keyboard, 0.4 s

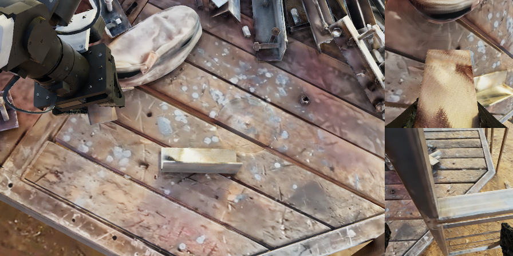R 370 403 115, 39 57 73, 88 0 -47, 94. L -36 628 334, 48 87 9, 88 -48 4, 41. Camera 713, 12 90 43, 99 -13 0

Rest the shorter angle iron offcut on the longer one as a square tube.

L> d18 r5 s19 i16 e16 l5 x41
